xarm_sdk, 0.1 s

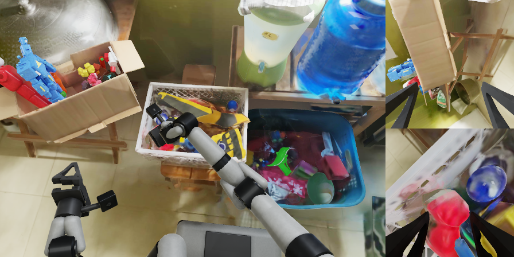R 473 292 433, 23 49 -84, 73 -66 -19, 58. L 226 439 685, 85 25 -47, -49 2 -87, 89. Camera 79 67 1388, 40 9 -91, 9 -99 -6
right.set_servo_cartesian([472.9, 292.4, 432.7, -167.3, -30.5, 41.2])
right.set_gripper_position(550)
left.set_servo_cartesian([225.7, 438.8, 685.0, -118.2, 8.0, -77.6])
left.set_gripper_position(842)

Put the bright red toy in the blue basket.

right.set_servo_cartesian([475.9, 289.1, 449.0, -167.6, -31.1, 43.5])
right.set_gripper_position(166)
left.set_servo_cartesian([225.9, 438.7, 684.9, -118.1, 8.0, -77.7])
left.set_gripper_position(841)
